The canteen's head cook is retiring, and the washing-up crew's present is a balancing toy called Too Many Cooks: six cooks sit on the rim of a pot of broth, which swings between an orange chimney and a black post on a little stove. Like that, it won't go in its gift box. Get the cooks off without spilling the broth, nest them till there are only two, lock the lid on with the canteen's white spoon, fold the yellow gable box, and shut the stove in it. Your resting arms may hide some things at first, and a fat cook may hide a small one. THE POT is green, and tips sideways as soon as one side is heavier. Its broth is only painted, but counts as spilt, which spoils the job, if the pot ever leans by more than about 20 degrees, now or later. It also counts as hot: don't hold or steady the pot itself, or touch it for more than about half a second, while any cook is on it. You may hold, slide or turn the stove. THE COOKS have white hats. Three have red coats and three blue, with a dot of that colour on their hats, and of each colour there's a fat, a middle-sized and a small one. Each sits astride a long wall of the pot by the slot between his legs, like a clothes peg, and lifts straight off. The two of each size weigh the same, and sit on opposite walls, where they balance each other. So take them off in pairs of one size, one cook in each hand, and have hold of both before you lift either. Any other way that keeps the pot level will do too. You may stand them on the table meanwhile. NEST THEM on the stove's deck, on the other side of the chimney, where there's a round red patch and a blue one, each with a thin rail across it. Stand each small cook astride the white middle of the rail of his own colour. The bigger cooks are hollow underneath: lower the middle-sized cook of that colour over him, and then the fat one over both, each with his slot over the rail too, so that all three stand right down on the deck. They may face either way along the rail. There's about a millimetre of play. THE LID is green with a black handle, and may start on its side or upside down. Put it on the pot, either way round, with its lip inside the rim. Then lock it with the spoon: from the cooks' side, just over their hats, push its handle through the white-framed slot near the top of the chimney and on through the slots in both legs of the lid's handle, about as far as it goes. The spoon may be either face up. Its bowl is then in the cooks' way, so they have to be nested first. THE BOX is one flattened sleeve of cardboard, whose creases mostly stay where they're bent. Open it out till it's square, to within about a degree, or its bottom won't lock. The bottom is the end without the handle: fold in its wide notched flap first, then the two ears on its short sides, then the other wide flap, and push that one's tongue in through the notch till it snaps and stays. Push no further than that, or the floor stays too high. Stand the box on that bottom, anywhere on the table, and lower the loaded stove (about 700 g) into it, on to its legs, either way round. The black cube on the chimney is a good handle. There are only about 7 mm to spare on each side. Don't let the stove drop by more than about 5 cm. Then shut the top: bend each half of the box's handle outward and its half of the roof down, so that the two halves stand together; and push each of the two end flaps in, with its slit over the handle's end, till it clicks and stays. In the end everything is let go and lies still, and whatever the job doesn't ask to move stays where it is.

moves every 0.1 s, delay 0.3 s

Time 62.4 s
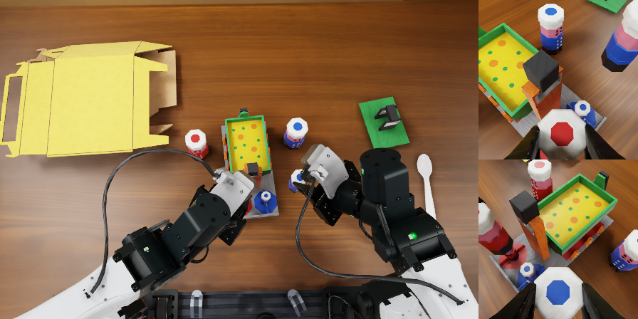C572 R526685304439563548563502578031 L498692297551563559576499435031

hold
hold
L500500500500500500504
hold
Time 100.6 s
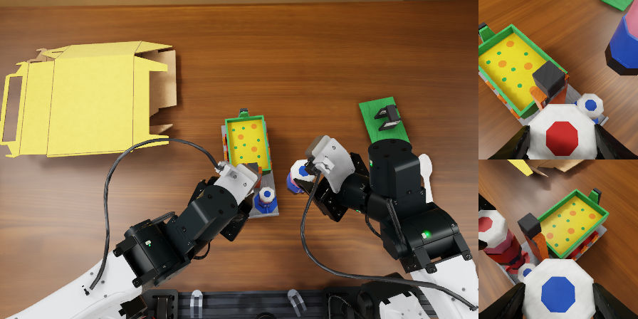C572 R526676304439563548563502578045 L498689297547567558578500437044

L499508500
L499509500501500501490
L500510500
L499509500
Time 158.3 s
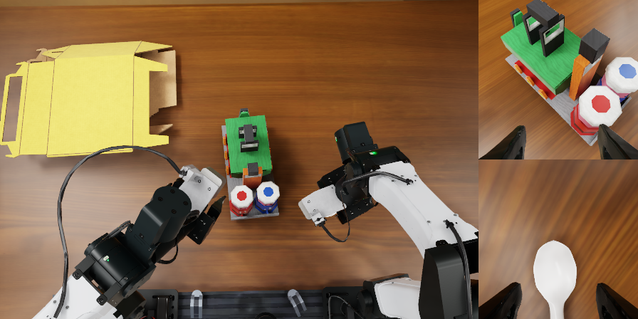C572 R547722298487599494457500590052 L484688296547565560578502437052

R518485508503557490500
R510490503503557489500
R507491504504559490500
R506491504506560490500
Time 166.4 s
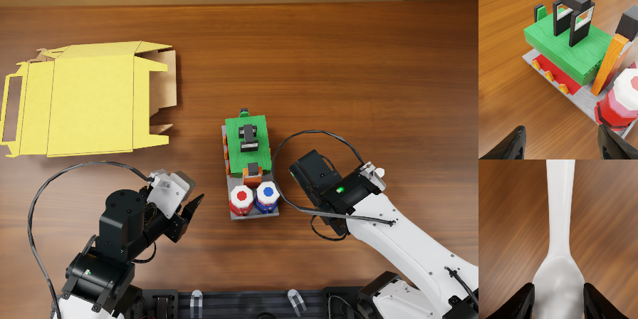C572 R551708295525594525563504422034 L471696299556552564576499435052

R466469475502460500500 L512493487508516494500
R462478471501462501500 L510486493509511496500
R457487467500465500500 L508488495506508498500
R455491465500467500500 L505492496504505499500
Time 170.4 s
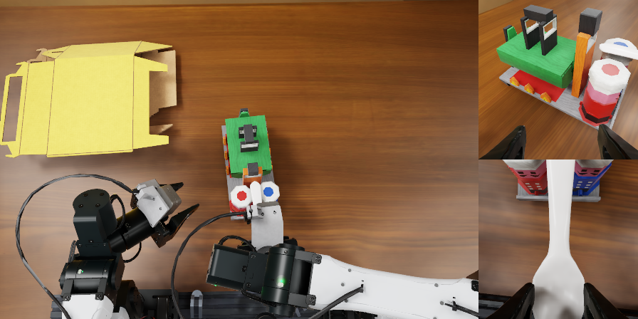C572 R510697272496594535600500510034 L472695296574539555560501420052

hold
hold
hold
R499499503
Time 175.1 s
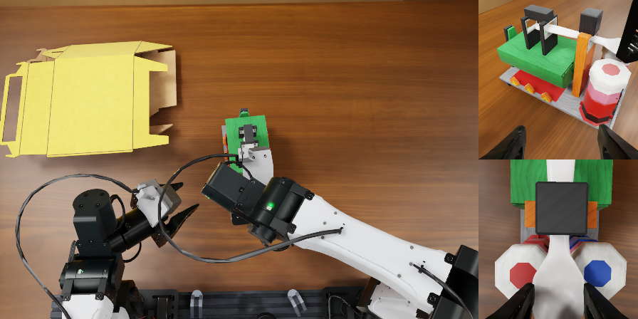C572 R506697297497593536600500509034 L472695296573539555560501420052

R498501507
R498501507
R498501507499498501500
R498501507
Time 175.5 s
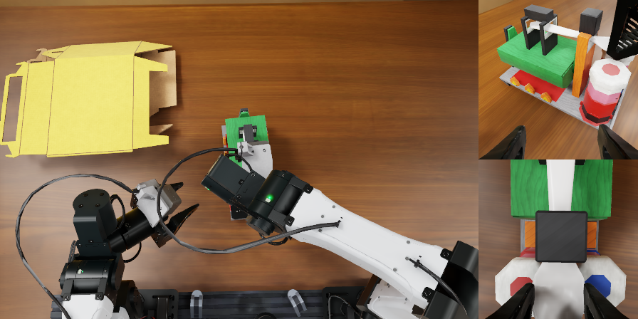C572 R506697300497593536600500509034 L472695296573539555560501420052

R499501505
R500501503
hold
hold
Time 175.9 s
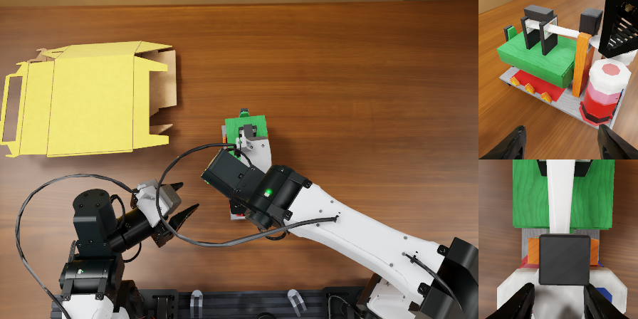C572 R505697302496593537600500510034 L472695296573539555560501420052

hold
R499501502
R499501502
R499502502
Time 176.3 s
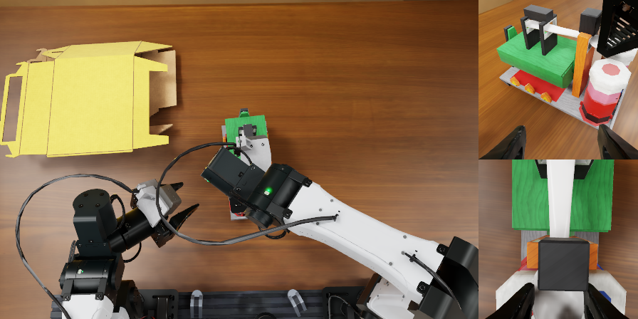C572 R505697303496593537599500510034 L472695296573539555560501420052

R500502502
R500501502
R499501502
R499501501
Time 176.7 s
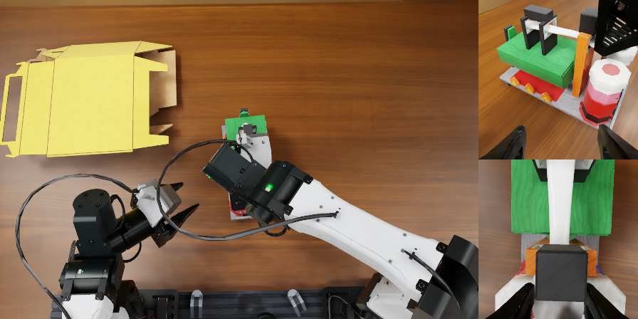C572 R505697304496593536599500511034 L472695296573539555560501420052

hold
hold
hold
hold
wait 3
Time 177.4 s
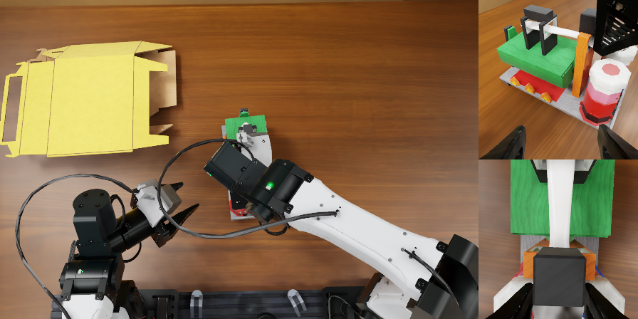C572 R506697304495593535599501511034 L472695296573539555560501420052

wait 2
R499500501500500500523 L481488505498495501500
R499500501500500500523 L461475510496490502500
R502500499499500500512 L449465516498488503500
R502498498 L449462517502490504500
R502490498 L451471519502491504495
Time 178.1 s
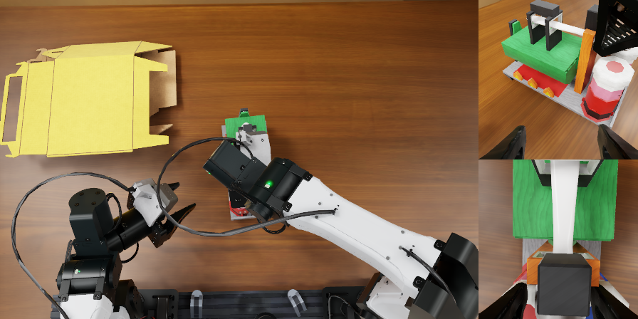C572 R505698305495593536599501511056 L466693297568544559567496426052

R502482498 L450479522502492505495
R500480504498500500495 L449490527500491504500
R499483508496501500495 L448498530498490503500
R499490512494501499495 L447503532496489503500
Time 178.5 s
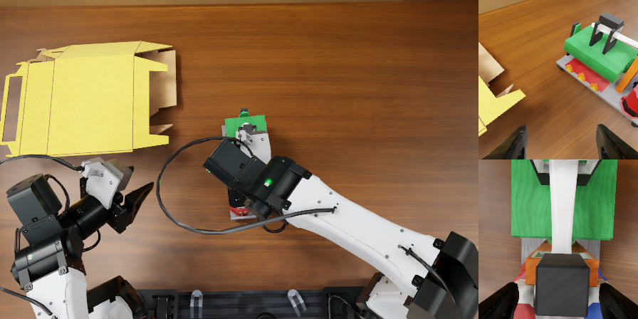C572 R505696304496594534599501511056 L447682304555549568579496439047

R498498511492500498495 L444507533495487503500
R498501508493499499495 L442508534494485503495
R498501504495499500500 L442510533492484501495
R500501500496499500500 L441511532491483500500
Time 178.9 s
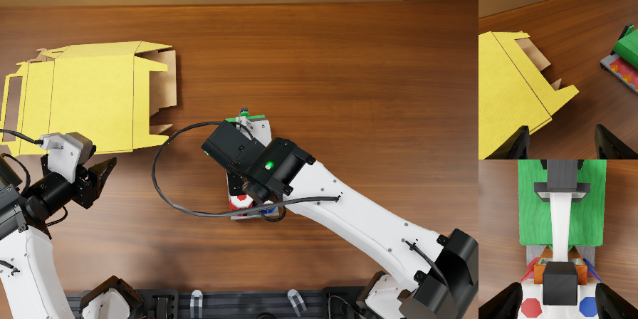C572 R505691308497595530600501509049 L429682316544553573586497450047

L440512532492482500500
R501502498 L440516530492482500500
R501502498 L440520527491481499500
R501502498 L440526523490481498494
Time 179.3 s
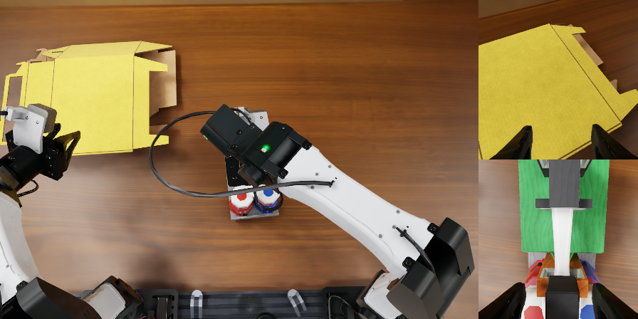C572 R504690310496596527600502509047 L410683328530558576593499464043

R501502499 L439531520490481498494
L439537516490481498500
L440542514491481499500
L448540509491484498500
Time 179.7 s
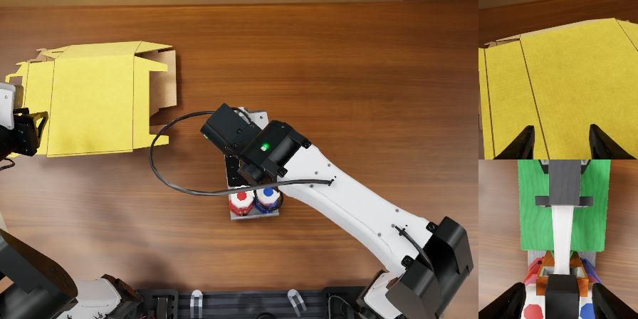C572 R504691310496597525600501509047 L391689338516564575598498481037

L456536506492486498500
L467527503494489498500
L474521502495491499500
L482516501496493498500
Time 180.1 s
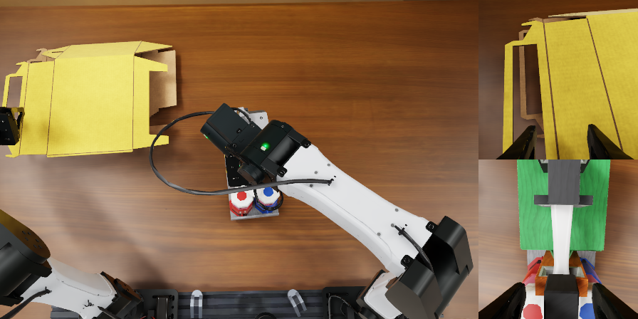C572 R504691310496597525600501509047 L374700343504570572600498497037

L486514500497495499500
L491512498498496498500
L494511497498497498500
L496511497498498498500
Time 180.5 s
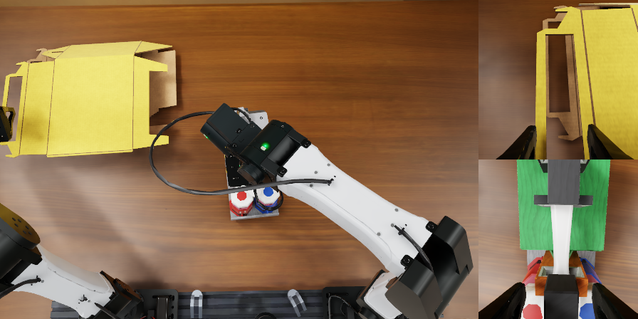C572 R504691310496597525600501509047 L368703345499571570600498503037

L496510497498498498500
L497510498498498498500
L497510498498498498500
L497509498
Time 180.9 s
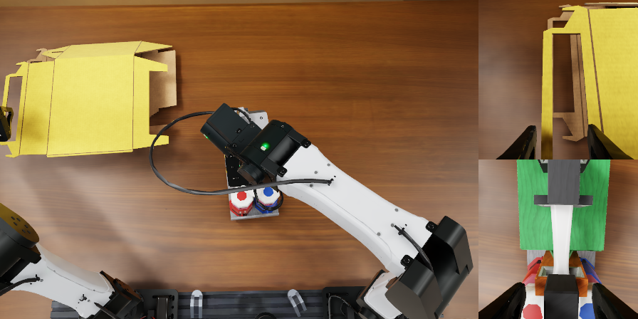C572 R504691310496597525600501509047 L368703345498572570600498504037

L498505498
L499502499
hold
hold
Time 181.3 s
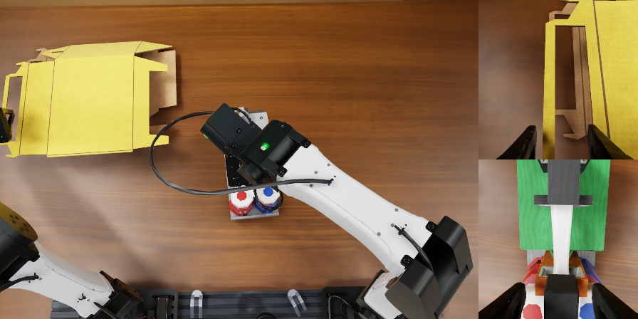C572 R504691310496597525600501509047 L367706344498573569600497506037

hold
L502503507501501502500
L504506514501502503500
L504510515500502503500
L505513514499502502500
L506510514
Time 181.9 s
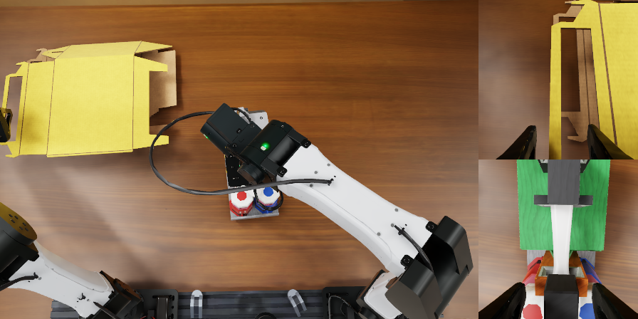C572 R504691310496597525600501509047 L365706345495571570600500507037

L506507514
L505506513
L506506513
L507507513
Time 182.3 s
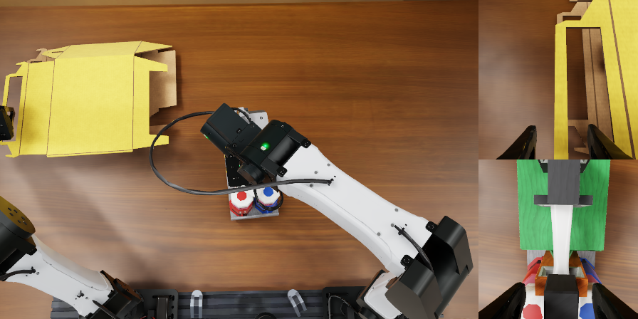C572 R504691310496597525600501509047 L365710348495572569600501506037

L507507513
L507505511
L505503506500501500500
L502500503
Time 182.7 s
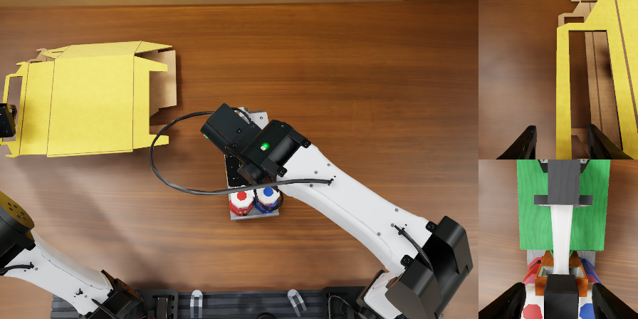C572 R504691310496597525600501509047 L364712350494572569600501507037

L500500501500500500500
L499500500
hold
hold
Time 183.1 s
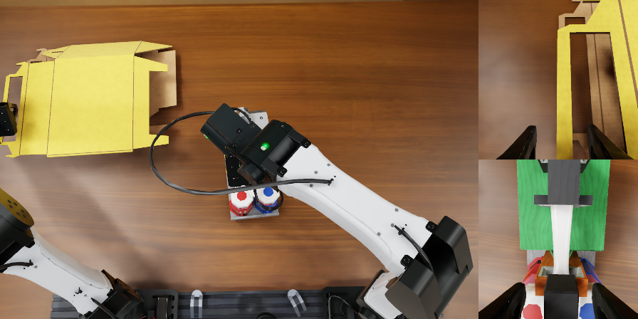C572 R504691310496597525600501509047 L364713351494572570600502507037

L502501501
L502501501
L502501501
L502501501
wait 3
R500500500500500499460 L500500500500500500464
R500500500500500499460 L500500500500500500464
R499499500501500500478 L500500500500500500488
R499499500501500500481 L500500500500500500492
R499499500501500500481 L500500500500500500492
R499499500501500500481 L500500500500500500492
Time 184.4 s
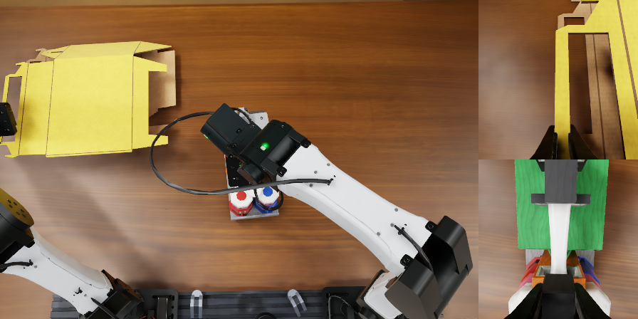C572 R505691310497597525600501509021 L364713351494572570600502507010

R499497500 L500496500
R500495501 L500493500
R500491501 L500490500
R499486502 L500488500
R498480502 L499486500
R499474502 L499484499
R498469503503500503490 L498483496
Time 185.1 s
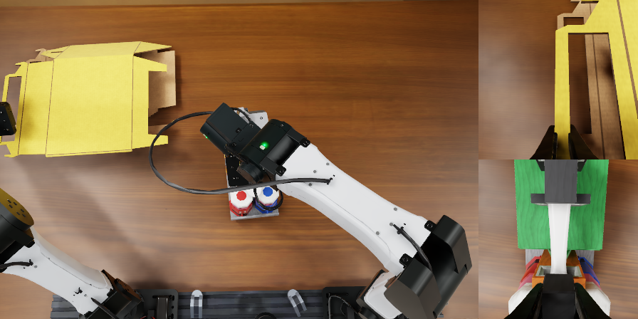C572 R505691310498597524600500509021 L364712351495572569600501507010

R496466505504500504490 L497483493502501502492
R497466508505497505490 L496482488502502502492
R500467508505494505490 L494482483502503503492
R508472507503488503490 L492481480502504504492
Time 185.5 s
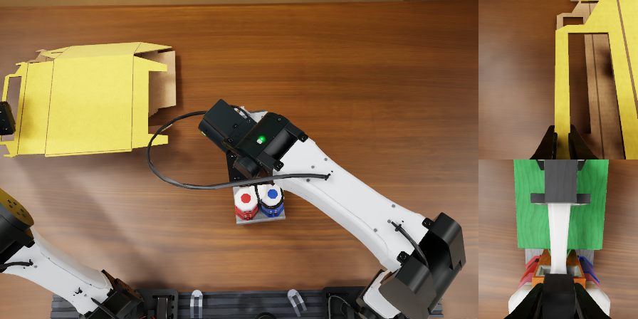C572 R506688308502598520599496509021 L364712351496573568600500507010

R515475509501483501490 L493481480503504504492
R522477510500477500490 L495481480503505504492
R525478510500471500490 L497482480503505503492
R527480509500467501490 L499482480503506502492
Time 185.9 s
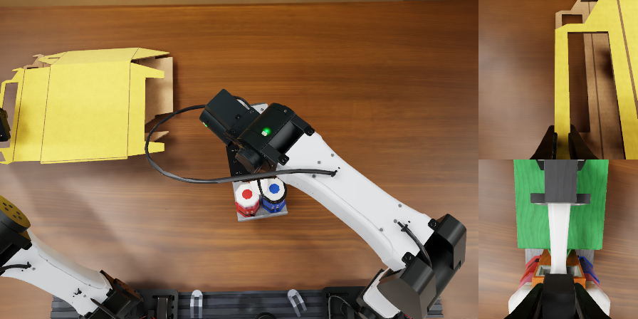C572 R508684310501598518598495517021 L362712346497574567600499505010

R528479508500464502490 L500482480503506502492
R530479505499463503490 L500482480504506503492
R531479503499462504490 L499482481504506504492
R531480502500461505490 L500483480504506503492
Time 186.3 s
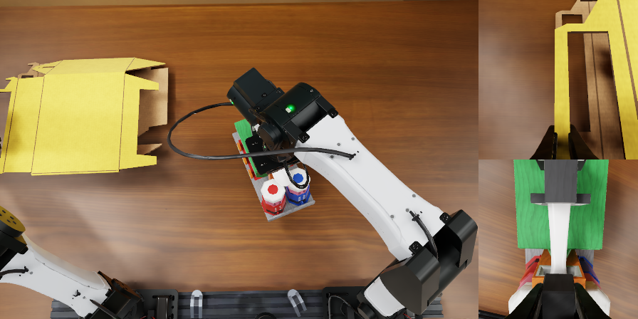C572 R518684314502599512591494541021 L359712340500575567600498502010

R529480502501460507490 L501485479503506502492
R530481501502460507490 L502485480503506502492
R530483499502460507490 L501484481503506503492
R529484499503460508490 L500483482504506503492
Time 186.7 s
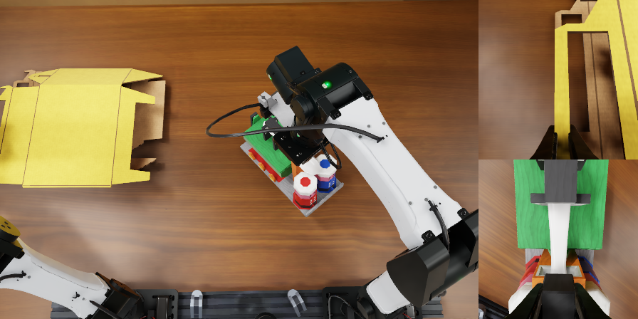C572 R529683318499600505573498568021 L357711334501574567600499499010

R529485499503460509490 L499482481504506504492
R529485498504460510490 L497482481504506504492
R528486499505460511490 L497481482504506504492
R526486501506461511490 L496480483504506505492
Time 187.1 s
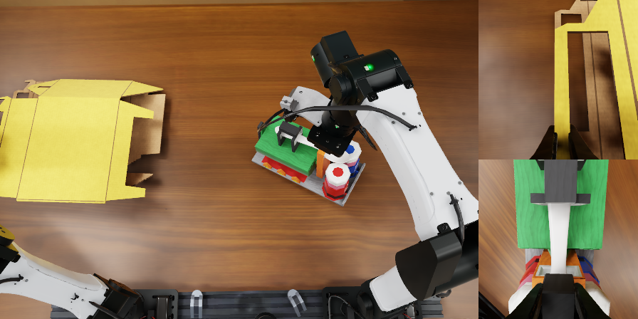C572 R539683320494600500550503587021 L356712328505575566600497496010

R524487501507461512490 L494480484504506506492
R519489502507465512490 L493480485504506505492
R514492505507469511490 L493481485505506505492
R507495506507475510490 L493484487505506505492
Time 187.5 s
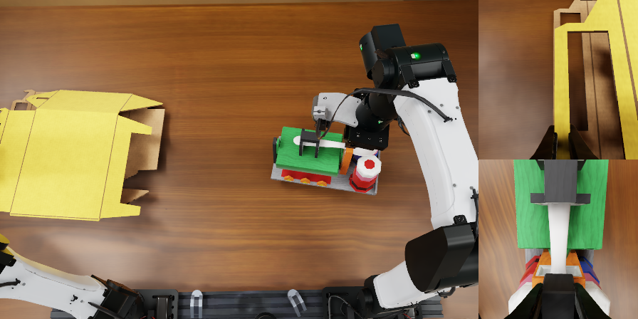C572 R553683321487599495514507599021 L355712321508575566600496492010

R503497505507480509490 L496489488504505504492
R498499503507487508490 L498492493504505503492
R494502502505492507490 L500495496504504502492
R492506499503496506490 L500497499503503501492
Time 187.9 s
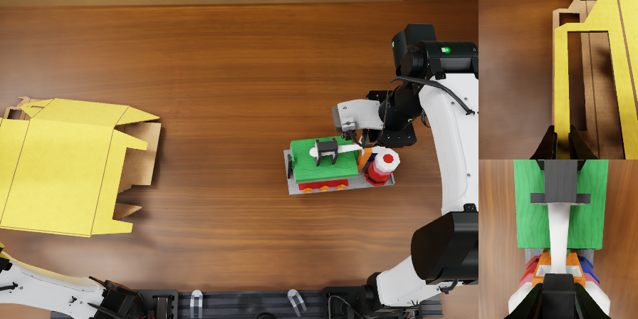C572 R559684322483598492491507599021 L352710316509574566599498489010

R492506496502498506490 L501499499503502501492
R493506495502499505490 L501502500
R493504496502499505490 L502504499
R493502497503499505490 L503506499
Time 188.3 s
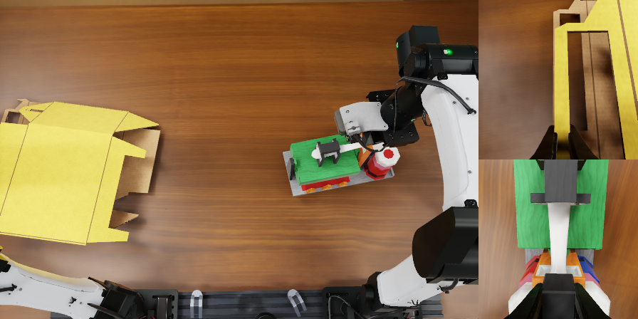C572 R559688323481598493483504598021 L352709315509574567599501486010

R493502496503499505490 L504508498
R494500495502500504490 L505507498
R494501495501500504490 L506506497501500497492
R494500496501500504490 L507506497501500497492
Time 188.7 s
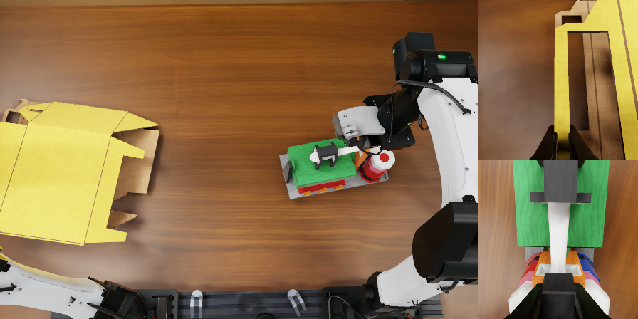C572 R559691323480598493482503598021 L351709315508573568599503485010

R494500496501500504490 L507506497501500497492
R494500496501500504525 L507506497501500497492
R494500496501500504525 L507504498501501497492
R494500496501500504519 L505501499
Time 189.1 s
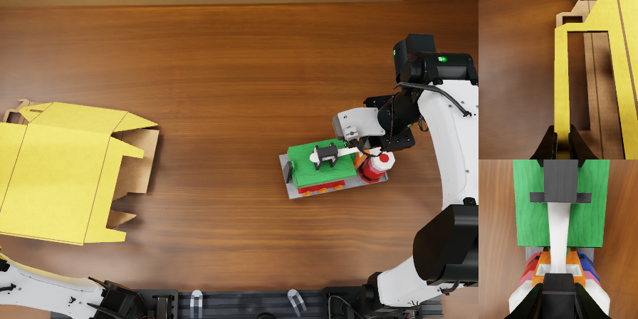C572 R559691323480598494482503598021 L350710315507573568599503486010

R495498495501500503500 L503500500
R497497497 L503500500
R498498498 L503500500
L502501500
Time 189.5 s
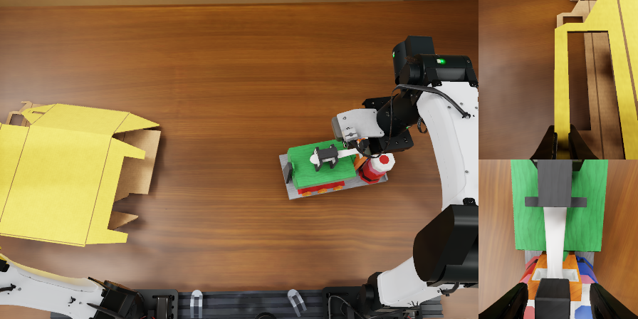C572 R558692322478597494482502598044 L351711315509573568599502485010

hold
R500493500
R500486500
R500479502
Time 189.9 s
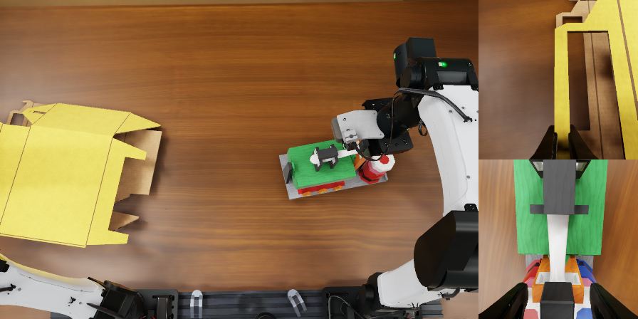C572 R557691322477597495482501598044 L352711315510572568599501485010

R501473506
R501480507
R501489507
R500496504
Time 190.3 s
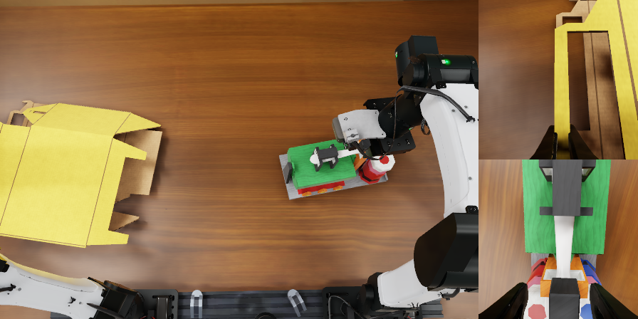C572 R557686321476597494482502598044 L352711315510572568599501485010

R500497504
R500498503
R500500502
R500502501
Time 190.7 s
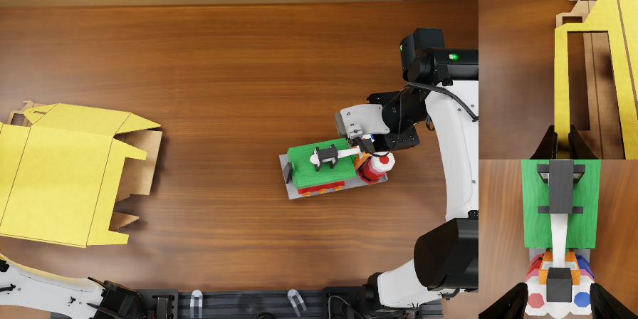C572 R557684322476597496482500598044 L352711315510572568599501485010

R500502501
R501502501
hold
hold
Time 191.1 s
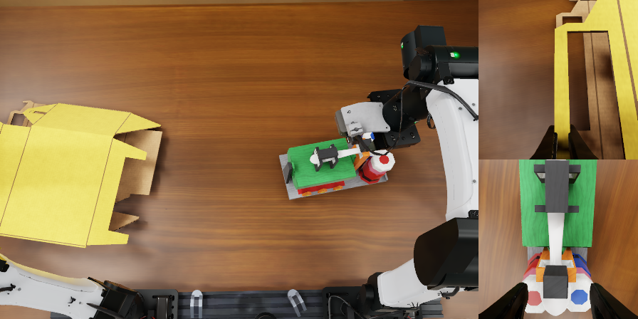C572 R557684322476597496482500598044 L352711315510572568599501485010

hold
R495488485500512504500
R489475469500524507500
R464473468499532512500
R442477475498536515500
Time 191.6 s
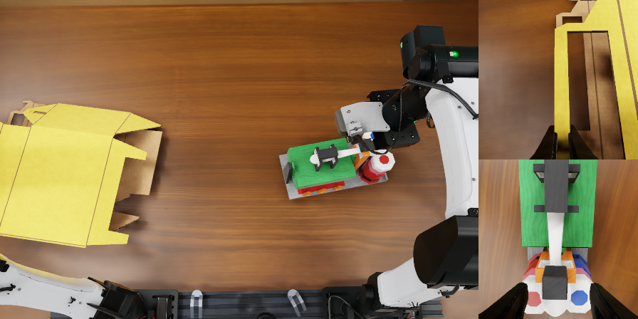C572 R557684322476597496483500599044 L352711315510572568599501485010

R428488484493539518500
R427495486489542520500
R434497486487543520500
R440497485486543520500
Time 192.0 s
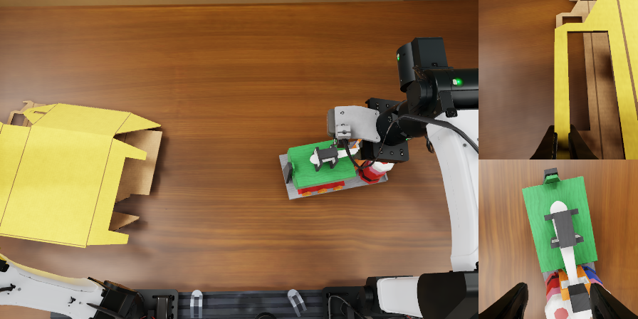C572 R547675316468595507508495600044 L352711315510572568599501485010

R442505486483542521495
R442515487480542523495
R445529487475539523500
R450538487471536522500
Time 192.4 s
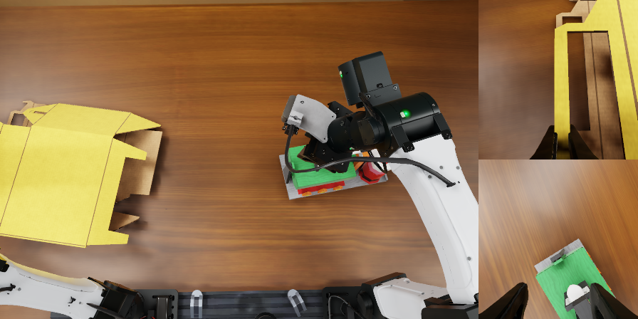C572 R522674316453586519546505589042 L352711315510572568599501485010

R454540487470533522500
R454540487469530522500
R455542486467527521500
R456542486466524520500
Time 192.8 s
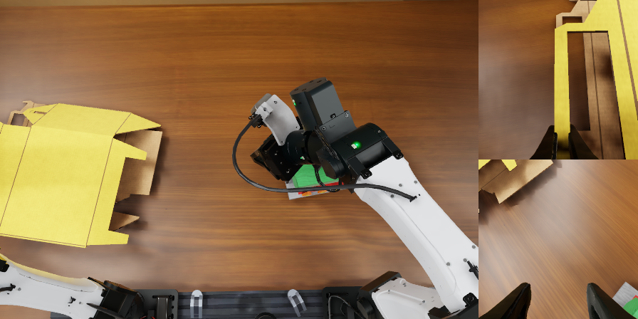C572 R503683316440576524567532567040 L352711315510572568599501485010

R457541486464522520500
R457541485463520520500
R458540485461517519495
R458541484460515517495
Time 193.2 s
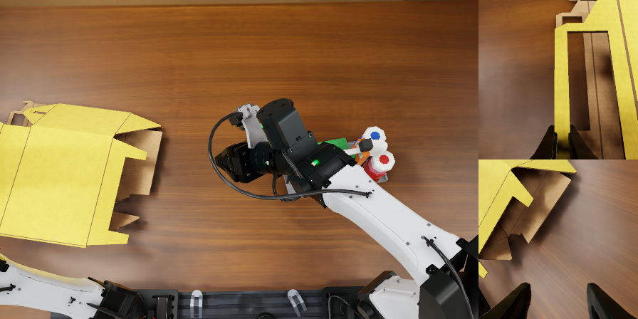C572 R486694315427565523568562540040 L352711315510572568599501485010

R463541484464512514500
R467541482469510511500
R473538483478506506500
R475534485486504503500
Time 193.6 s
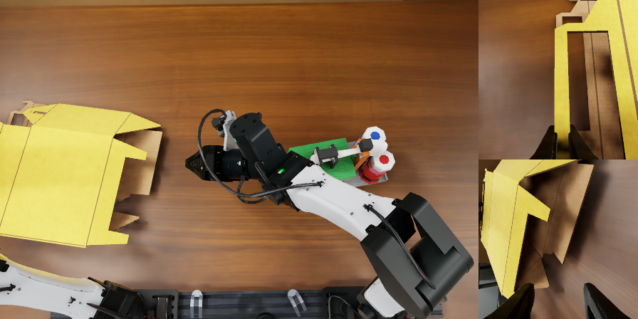C572 R469705314417553517554583508035 L352711315510572568599501485010

R478530488492502501500
R479527492496502500500
R482520498498503500500
R484514503500503501500
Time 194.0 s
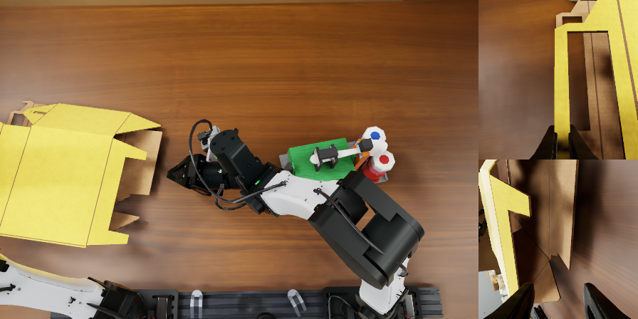C572 R461715310414550511549587493035 L352711315510572568599501485010

R486510505501503501500
R487509505501503501500
R490506503
R493504503
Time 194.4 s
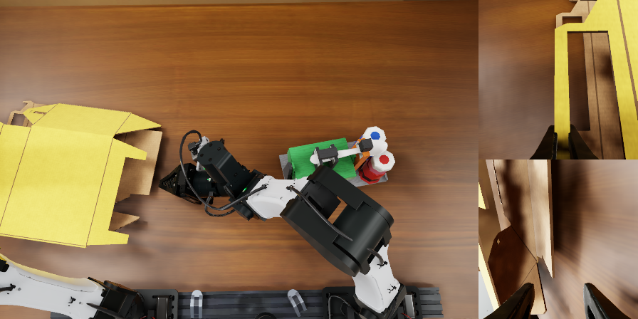C572 R455723308414550509550586490035 L352711315510572568599501485010

R498501508501504500500
R502499513502505500500
R503498511502504500500
R502499508501503500500
